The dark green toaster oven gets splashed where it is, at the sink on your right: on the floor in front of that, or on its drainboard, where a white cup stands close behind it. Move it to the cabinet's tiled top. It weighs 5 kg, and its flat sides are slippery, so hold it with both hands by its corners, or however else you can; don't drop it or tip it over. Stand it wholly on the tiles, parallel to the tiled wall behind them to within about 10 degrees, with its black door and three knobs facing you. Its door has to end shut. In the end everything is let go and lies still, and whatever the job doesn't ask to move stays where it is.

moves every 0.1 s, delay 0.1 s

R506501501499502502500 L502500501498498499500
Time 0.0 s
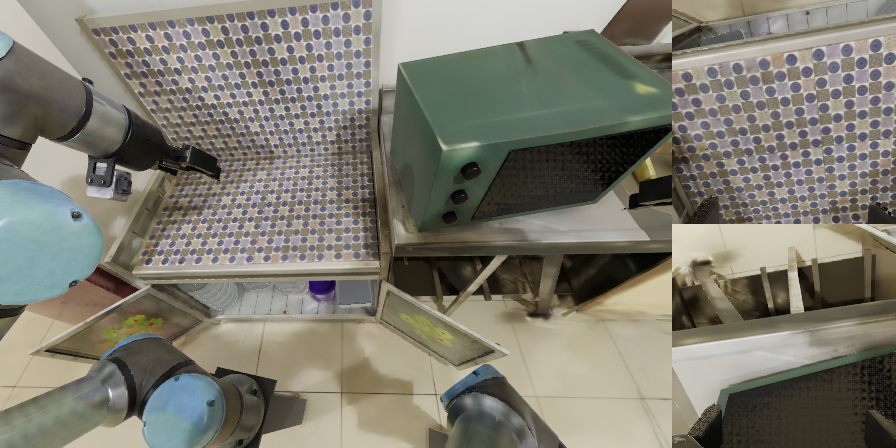C555 R604583309510588546402500521087 L424584343510589544402501521087

R511502502498504503500 L504501503496496497500
R514502503498505504500 L505501504496495497500
R514502503498505504500 L505501504496496497500
R514501503498506504500 L506500503496496497500
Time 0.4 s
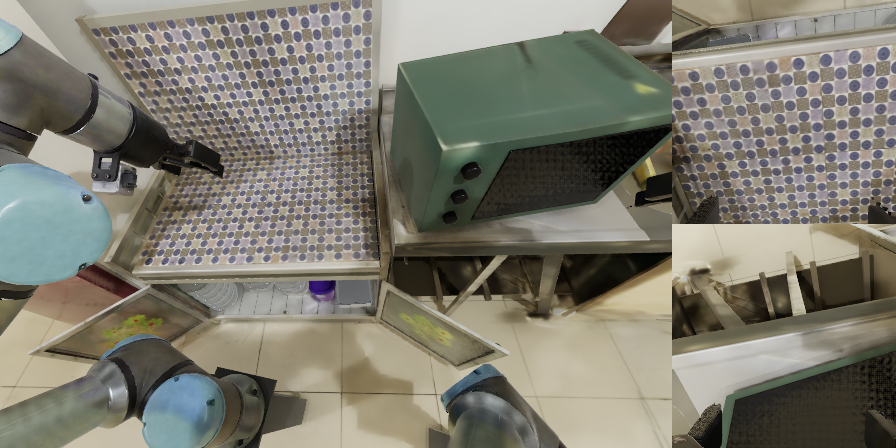C555 R608584310509589544403497525087 L425585344511591541401504517087

R516502503498506505500 L506500504494495496500
R516502503498506504500 L506500504494494496500
R517502504498506505500 L506500504494494496500
R511501503498504503500 L505500502497496497500
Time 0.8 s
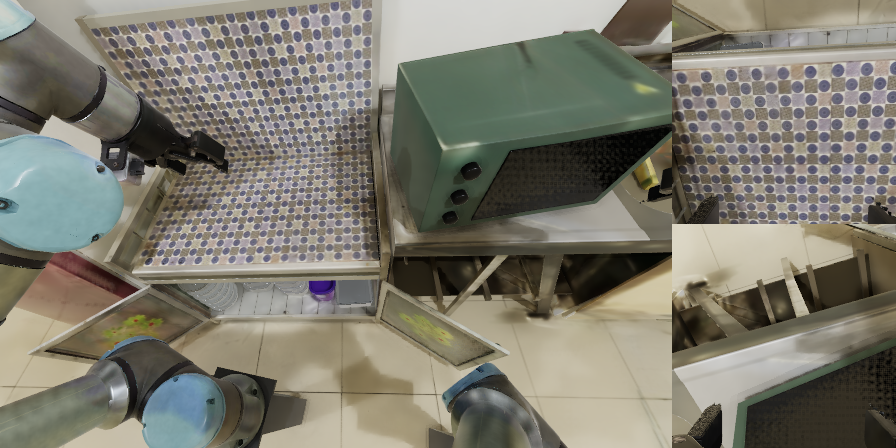C555 R614585312507591541406492533087 L428585346513593535401510509087

R511501503498504503500 L504500503497496497500
R512501502498505503500 L504500503496496497500
R516502503498506505500 L506500505495495496500
R516502503498506505500 L506501504495495496500
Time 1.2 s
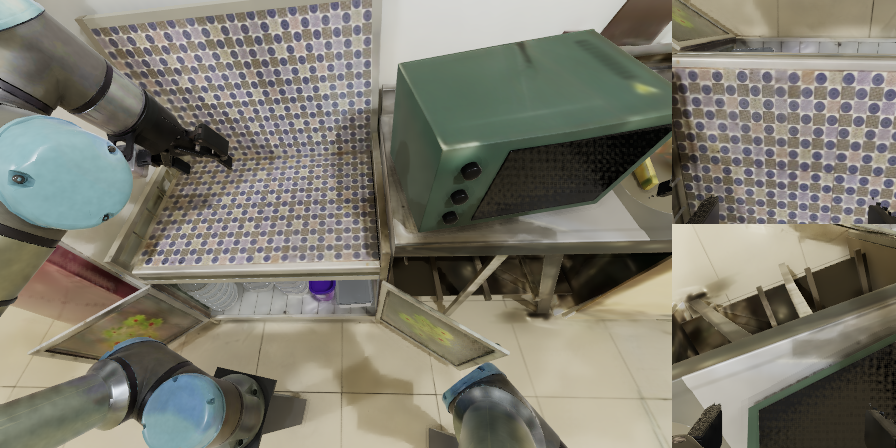C555 R618585313505592538408489538087 L429585347514594532401514504087

R516502504498506505500 L506501504495495496500
R511501503499504503500 L504500503496496498500
R511501502498504503500 L505500503496496498500
R512502502498505503500 L505500503496496497500
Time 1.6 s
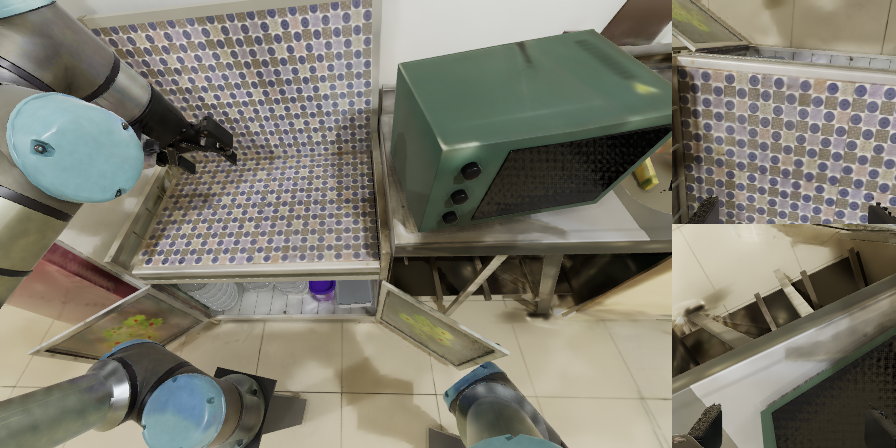C555 R623586314502593536411485544087 L431586348516595527402518497087

R516502503497506504500 L506500504495495496500
R516502503498506505500 L506500504495495496500
R516502503498506505500 L506500504495494496500
R511501503499504503500 L504500503497496497500
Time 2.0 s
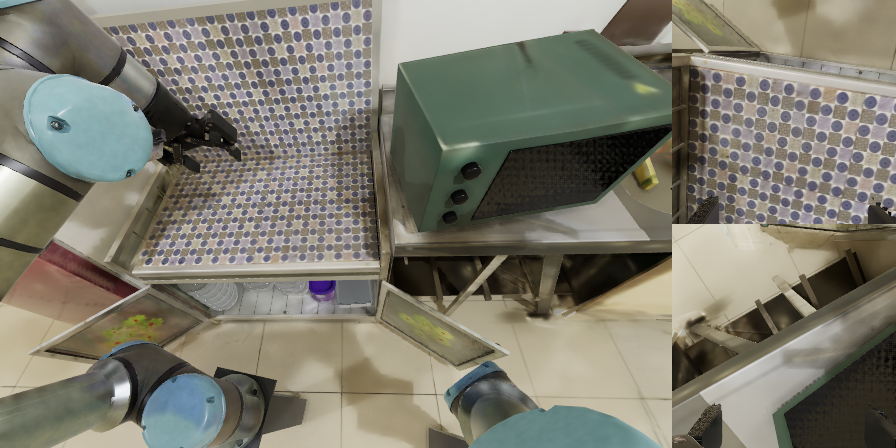C555 R628587315500594533415482550087 L433586350519595523403522491087

R511501503499504503500 L504500503497496497500
R513501503498504503500 L505500503496496497500
R516502503497506505500 L507500504494495496500
R516502503497506504500 L506500504494495496500
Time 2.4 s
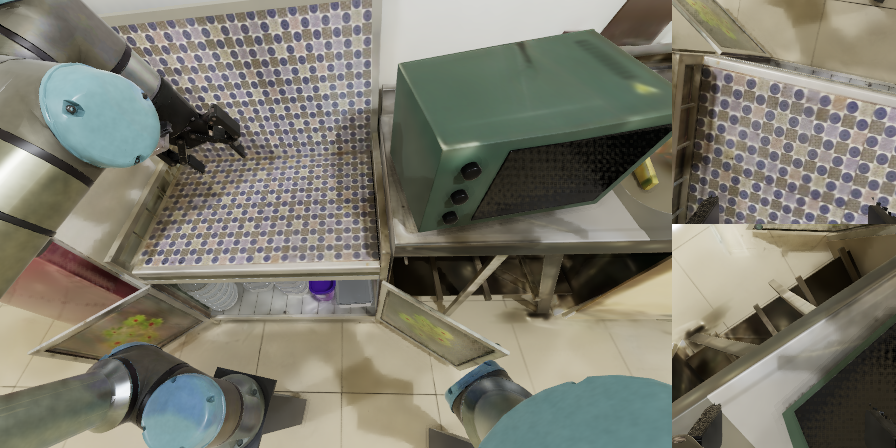C555 R632587316497595531419480555087 L435586351522596520405525484087

R516502503498506505500 L506500504495495496500
R511501502499504503500 L504500503497496498500
R511502503499504503500 L505500503497496498500
R512502504498505504500 L505500503496495497500
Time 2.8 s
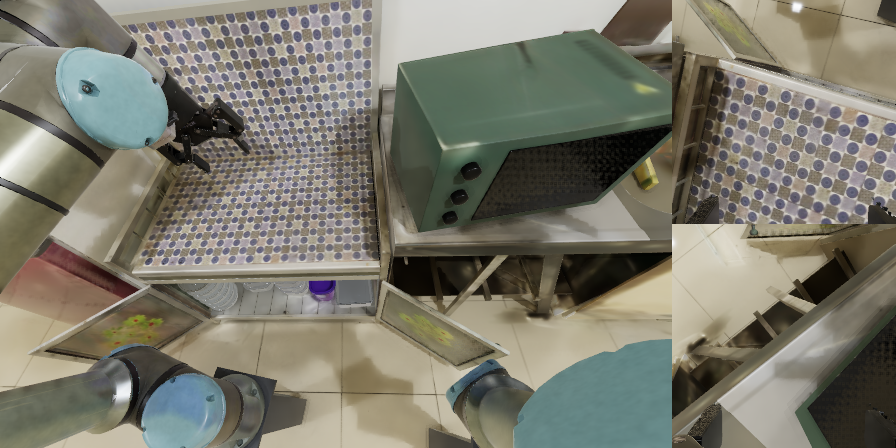C555 R637588317494596529424477561087 L437586352525596515407528477087

R516503505497507505500 L507500504494494496500
R516502504497507505500 L506500504494494496500
R514502503498506504500 L506500505495495496500
R515503504498506505500 L506501505495494496500
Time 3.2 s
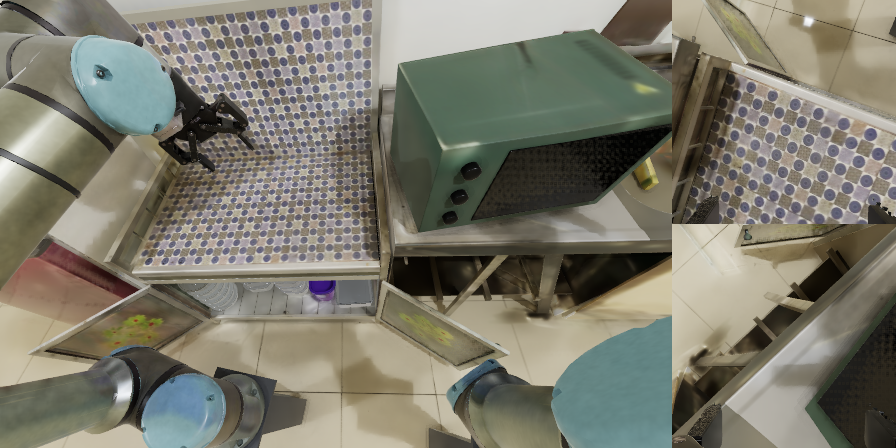C555 R642589319491596526431475568087 L439587354529595511410531468087

R514504505498507505500 L507500505494494496500
R515504506497508506500 L508500505493493495500
R515504506497508506500 L508500505493494495500
R511502504498505504500 L505500504496496496500
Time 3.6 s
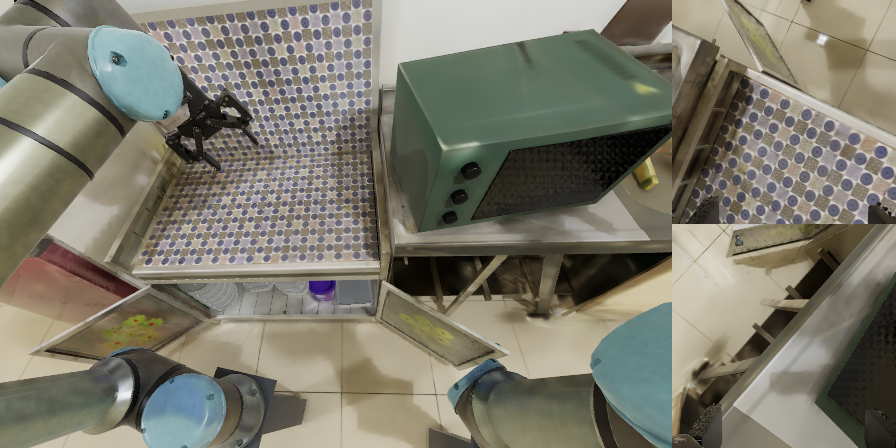C555 R647591321486596524439473575087 L442587356534594506415533459087

R510503505498505504500 L506500504496495497500
R510504506498506505500 L506500505495494496500
R513506508497508507500 L509501506492492495500
R511505507497507506500 L507500505493494495500
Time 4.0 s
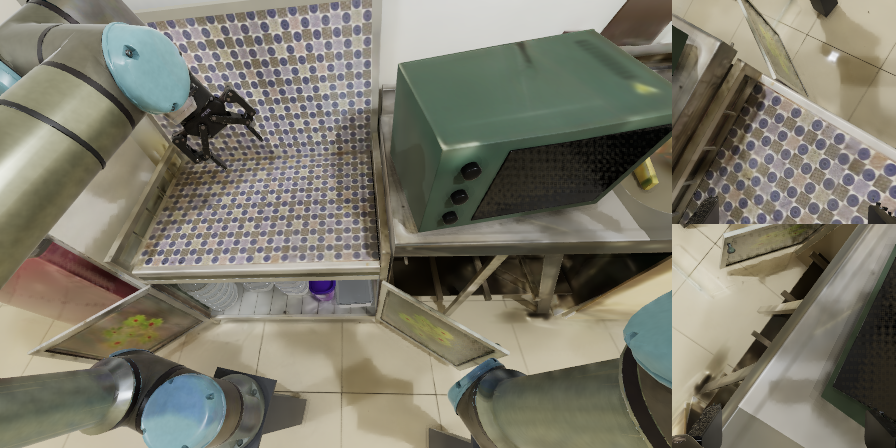C555 R651592323482596522447472580087 L444587358538592502420535451087

R510505508497508506500 L508500505493493495500
R510506509497508506500 L508500506493493495500
R510507510497509507500 L510501507492491494500
R508505508497507505500 L507500505494494496500
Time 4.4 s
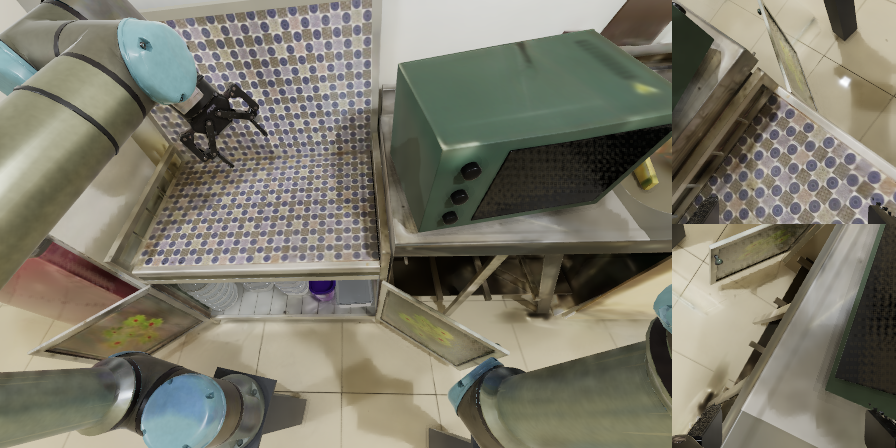C555 R654594326477595520456472585087 L446587359543590499426535442087

R507506509497507505500 L508500505494493496500
R506507510497508506500 L508500506494493495500
R507509512497509508500 L510501507492491494500
R505506508498507506500 L507500506495494495500
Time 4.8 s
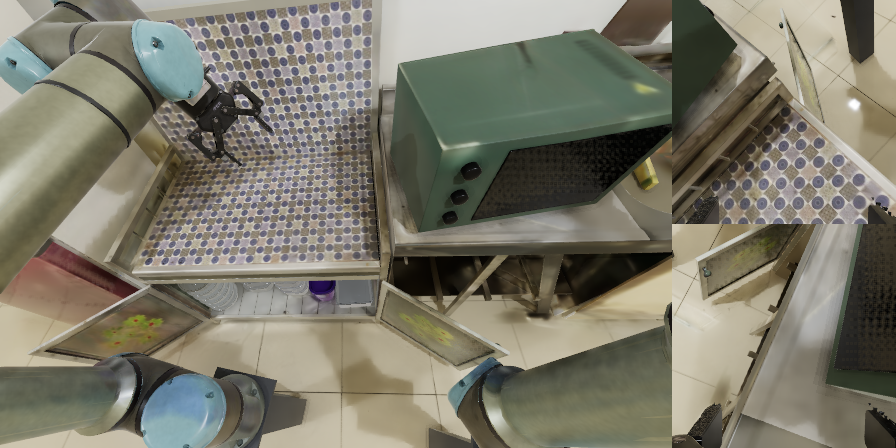C555 R657597329472594519467472590087 L449588361549587496434534433087

R504506509497507505500 L507500506494494496500
R504507510497508505500 L508500506494493495500
R504509513496509507500 L510501507491491494500
R503507509498506506500 L507500505494494495500
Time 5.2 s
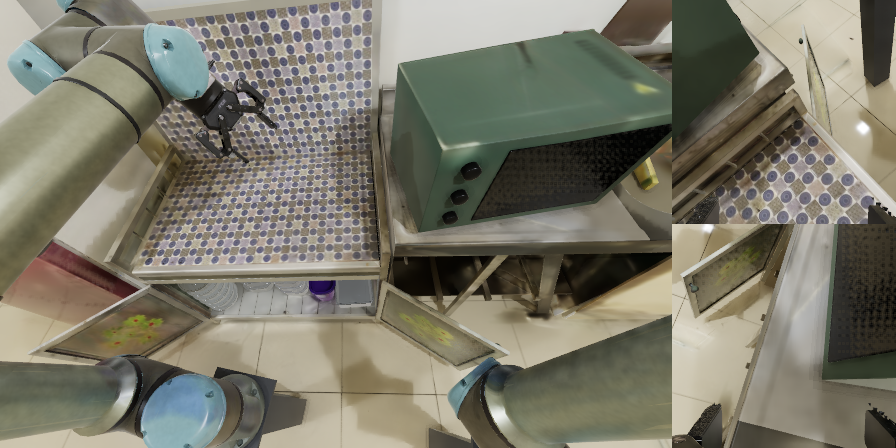C555 R658599333467593518478474594087 L452588364555583493442532425087

R502506509498506506500 L507501505494494496500
R503507511497508506500 L508500506494494495500
R504509513496510507500 L510500508492492494500
R503507510497507505500 L506501506494494496500
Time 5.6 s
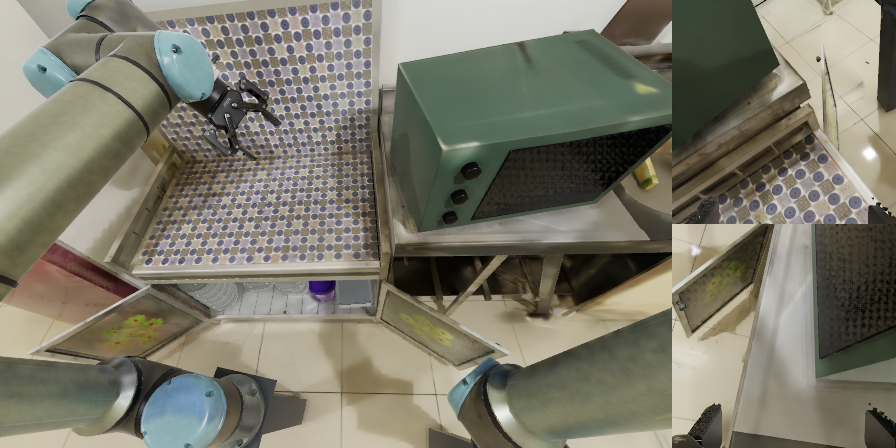C555 R659602336462591518489476596087 L455588366561579492450530418087

R502507509498506505500 L507501505494494496500
R503508511497507506500 L508500506494493495500
R503510513497509508500 L510501507492491494500
R503507510497507505500 L507501505494494496500
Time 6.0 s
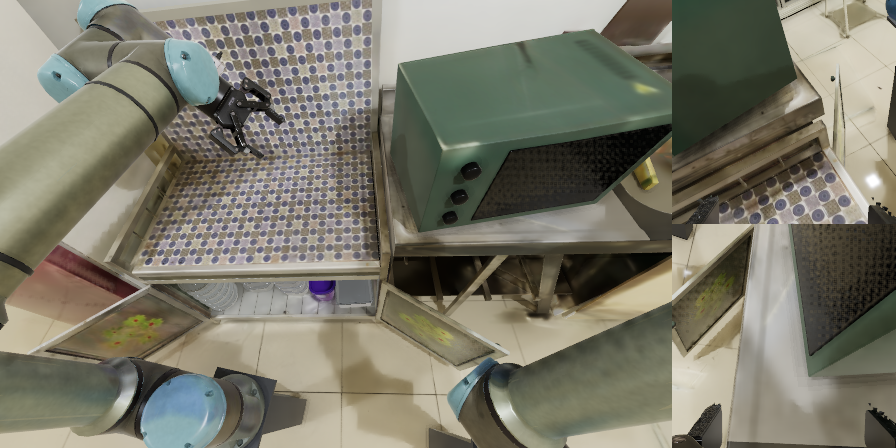C555 R660605341456588518501480598087 L458588368567573491461525411087

R502506509498507505500 L507501505494494496500
R503507511497508506500 L508501506493493495500
R503509513497509508500 L509500508492491494500
R503507509497507505500 L507501505494494496500
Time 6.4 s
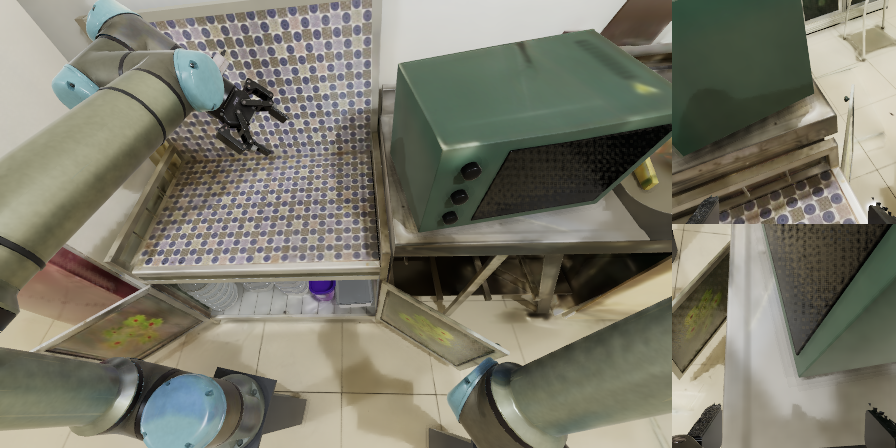C555 R661608344452586519510484598087 L461588370572569491469520407087

R502506508498506504500 L506501505495495496500
R502506509498506504500 L506501505494495496500
R503507510498507506500 L507501506494494495500
R502506509497506505500 L506501505494494496500
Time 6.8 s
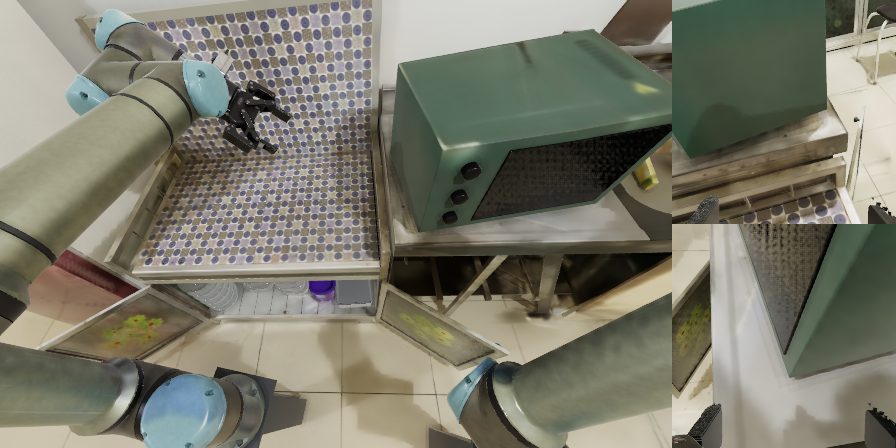C555 R662610347449583521519488597087 L463589372576565492477515404087

R502506508498505504500 L505501504496495497500
R502505507498504503500 L505501503496496497500
R502505506499504504500 L504501503496496497500
R502504506498504504500 L504501503496496497500
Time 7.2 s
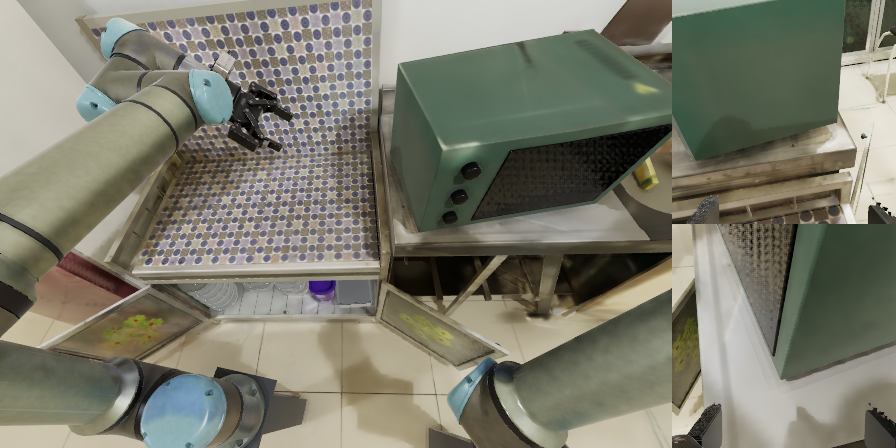C555 R662612350446581522526492596087 L465589373579561493483511402087

R501504506499504503500 L503500504496497498500
R502503505499504502500 L504500503497497498500
R501503504499503502500 L503500503497497498500
R501503504499503502500 L503500502498497498500
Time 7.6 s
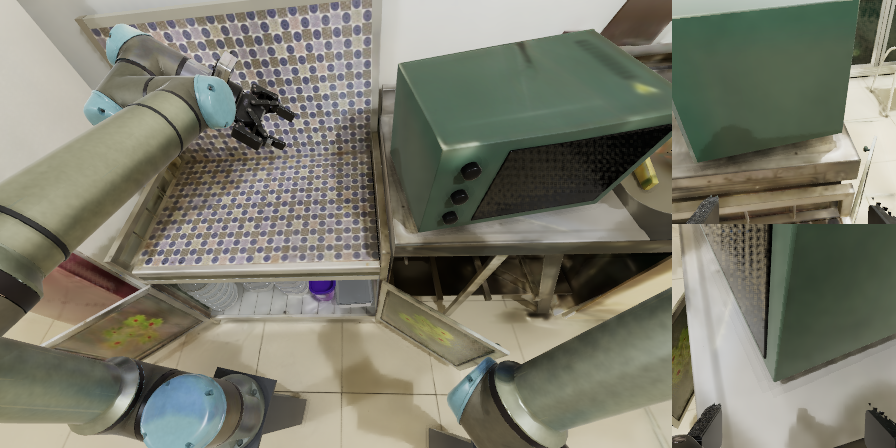C555 R662613352444580523531494595087 L466589374581558494487507401087

R501503504499502502500 L502500502498498498500
R501502504499502502500 L502501502
R501502503499502502500 L502501502498498499500
R501501502 L502500501
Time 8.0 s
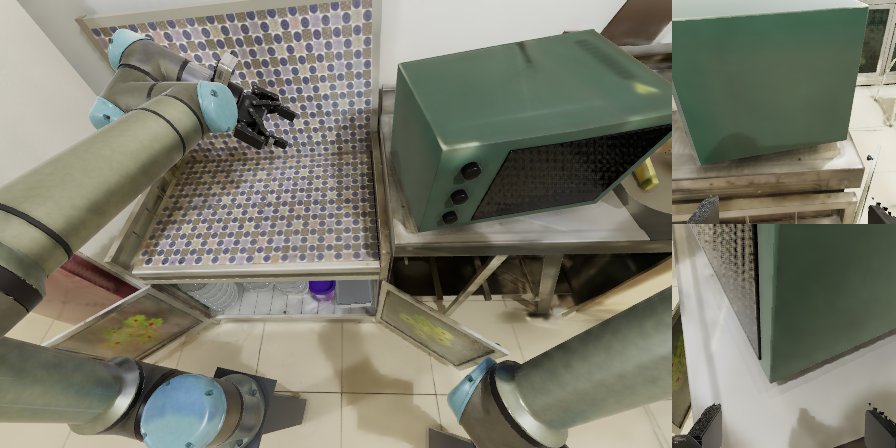C555 R663614353443578524534497594087 L467589375582556495490505401087

R501502502500502501500 L502500501498499499500
R501503502 L502500501499499499500
R501503502499502502500 L502500501498499498500
R501503502
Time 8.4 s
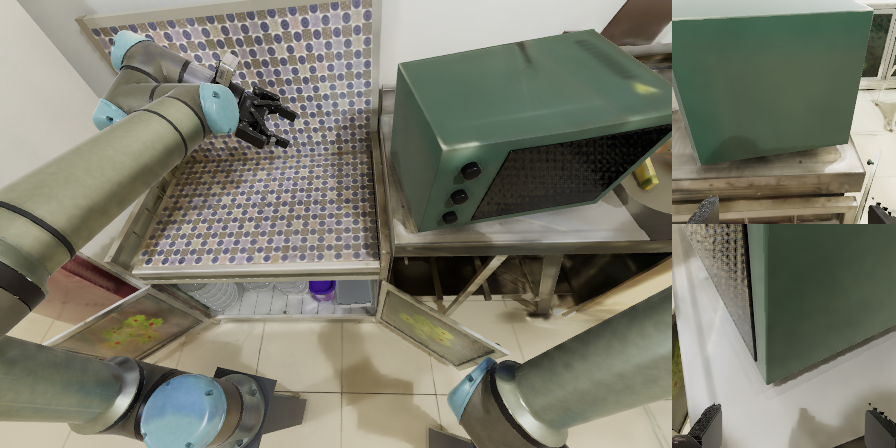C555 R663615353442578524536497593087 L468589376583555495492503400087

R501502503499502502500 L502499501499499499500
R501501503 L501501501499498499500
R501501503499502501500 L502501502
R501502503 L502501501498498499500
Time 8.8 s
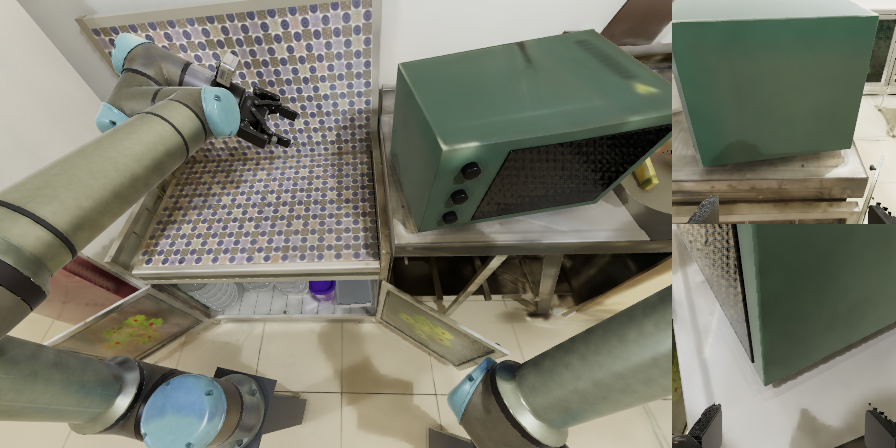C555 R663615354441577525538499593087 L468589376584554496494502400087

R500502503499502501500 L502499502
R500502503 L502499501498499499500
hold
hold
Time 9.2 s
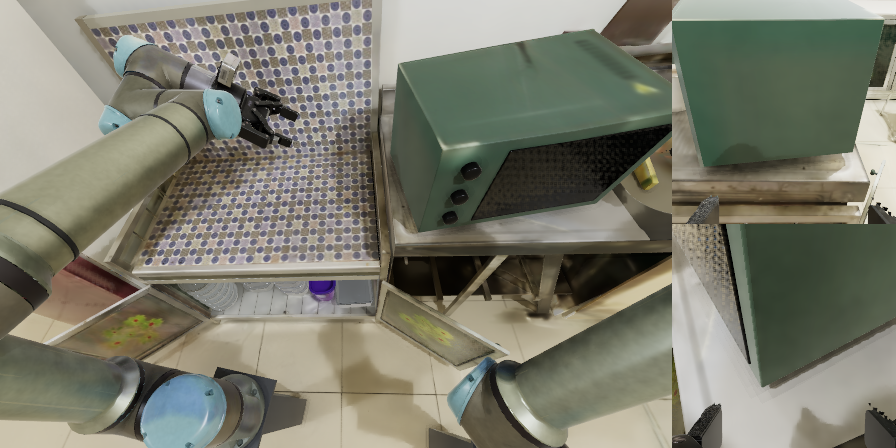C555 R663616355441577525539500592087 L469589376584553496495500400087

hold
hold
R498505504500497501500 L501501501
R496508507500495501500 L501501501
R496509509500494500500 L502502501
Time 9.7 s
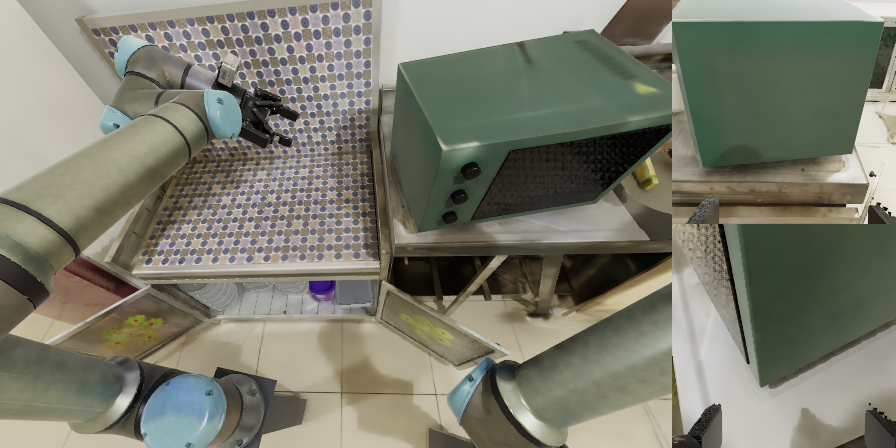C555 R663617356440576524538500593087 L469589376585553496495500400087

R496509508500494499500 L502502500
R496510509500493499500 L503502500
R495512510500492500500 L503503500
R495511510500492500500 L503503501
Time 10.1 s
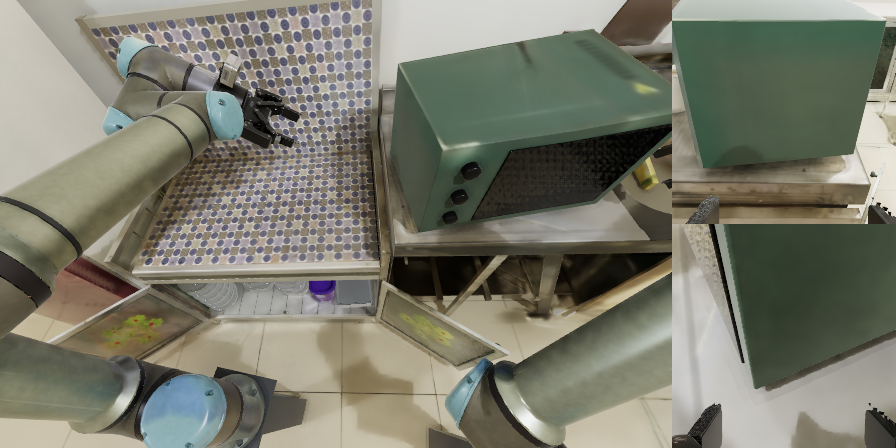C555 R661620359439577519530500595087 L470590377585553496495500400087

R495511510500492500500 L503503501
R496508507500495500500 L502502501
R496508507500495500500 L502502500
R496509508500494500500 L502503500
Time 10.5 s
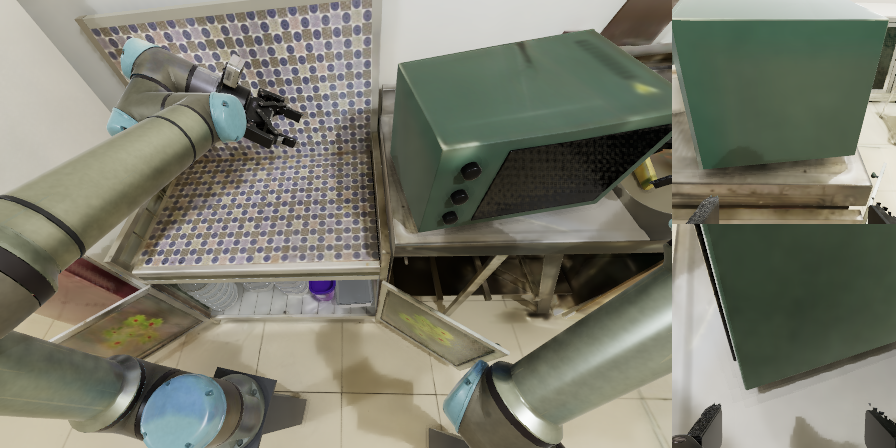C555 R659624363437577514522500598087 L471590377585553496495500400087

R495511510500492499500 L502503501
R495511510500492499500 L502503501
R494511510500493499500 L502503501
R496508507500495500500 L502502500
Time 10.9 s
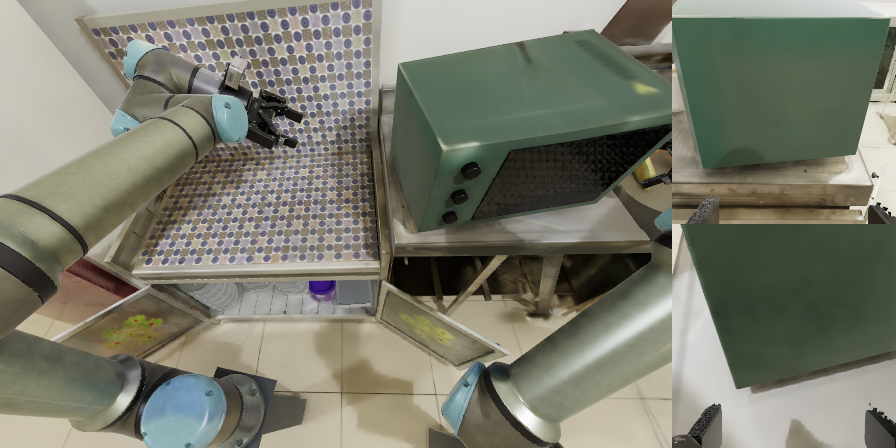C555 R657628366437577509513500599087 L471591377585553496495500400087

R496508507500495500500 L502503500
R496509508500494500500 L502503500
R495511511500492500500 L503503501
R495511510499492500500 L503503501
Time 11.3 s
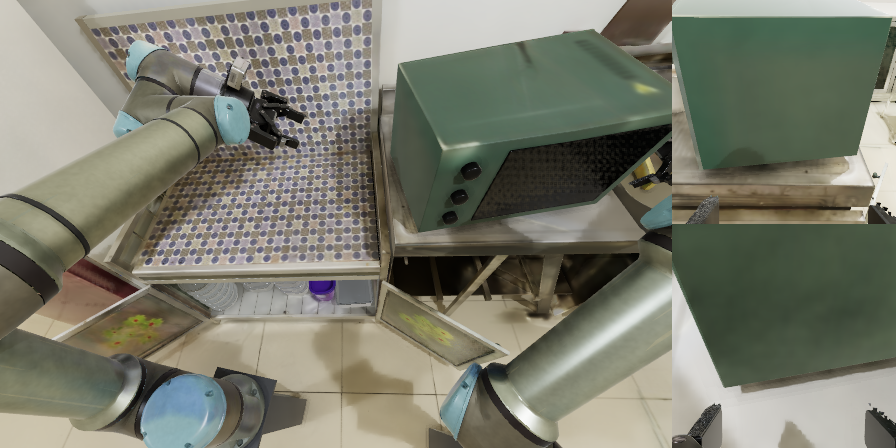C555 R656631369436577504506500600087 L472592377585553496495500400087

R495511510499492500500 L503503501
R496509507500494499500 L502503500
R496509508500495500500 L502503500
R495509508500496499500 L502503500
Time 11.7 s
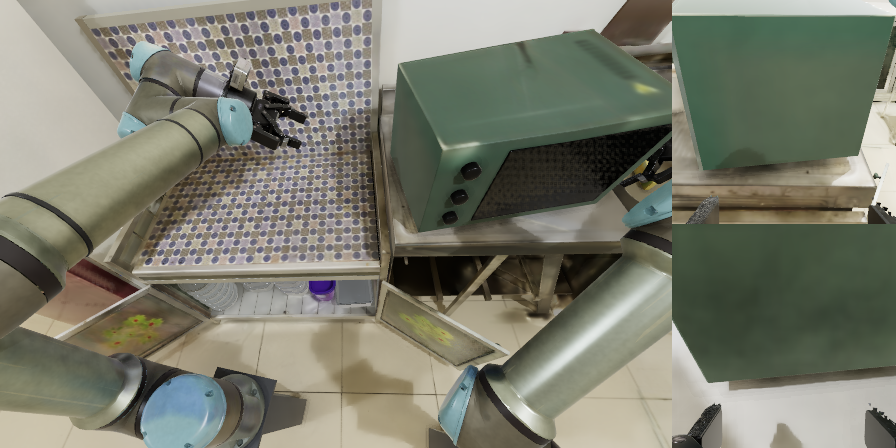C555 R654635372437577498497500600087 L473592378585553496495500400087

R494509511500495500500 L502503501
R493510510500494499500 L502503501
R494510511500494500500 L502503501
R494510510500494499500 L502503500
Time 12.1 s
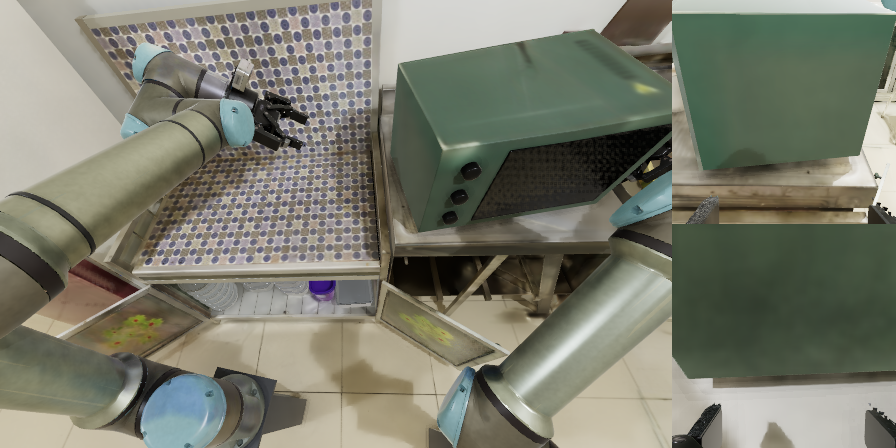C555 R652638376437578494491500600087 L474593378585553496495500400087

R494508511500497500500 L502503500
R492507511 L502503501
R492507512500500499500 L503503501
R492507512 L503503501
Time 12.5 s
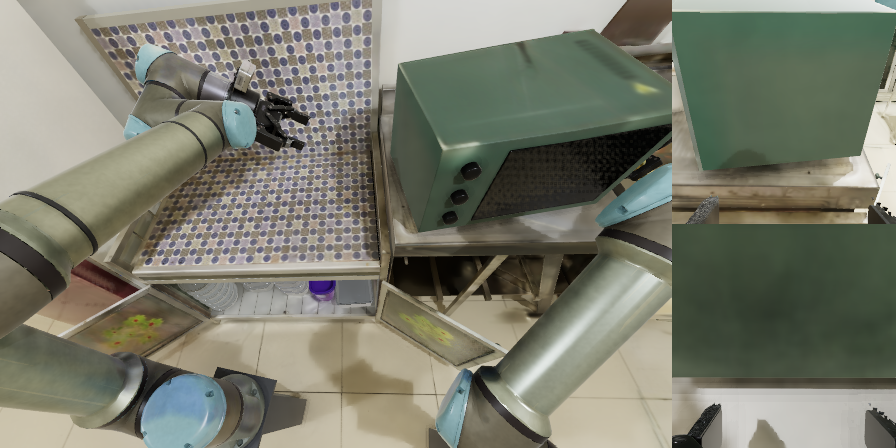C555 R649641380438578492487500599087 L474594378585553496495500400087

R494506509 L502502500
R494505508 L501503500
R494504508 L501502500
R492503506 L501502500
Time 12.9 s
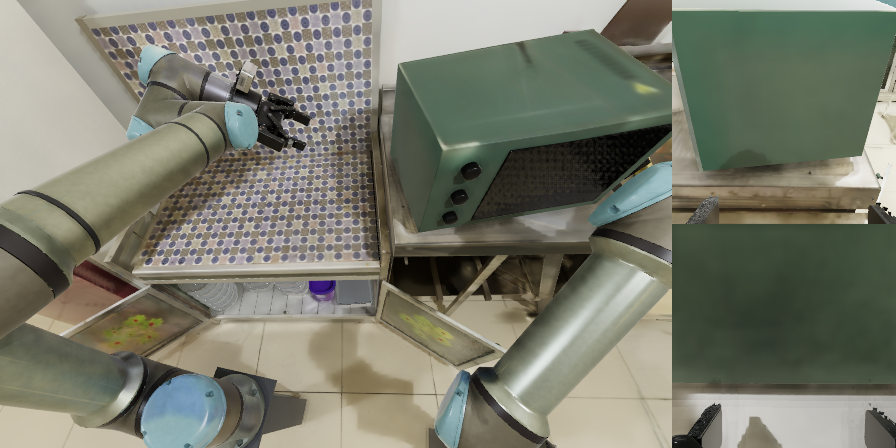C555 R646643383438578492487500599087 L475594379585553496495500400087

R492501502
R492500499
R492497499
R493498499
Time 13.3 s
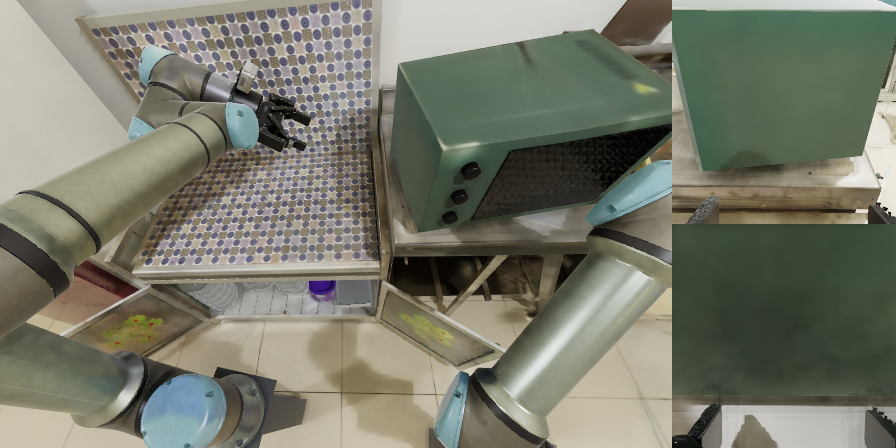C555 R644645384438578492487500599087 L475594379585553496495500400087

R493498499
R493498499
R492498499
R492498498
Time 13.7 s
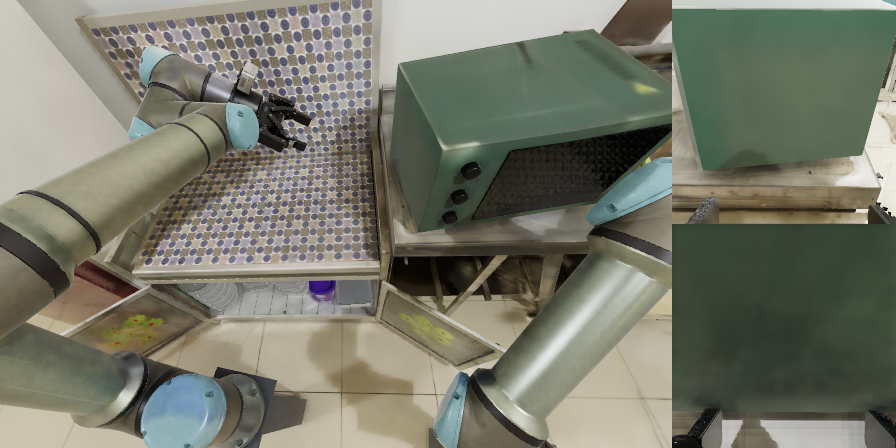C555 R641645383438578492487500599087 L475594379585553496495500400087

R490498498
R489498497500501500500
R488498497
R485498496
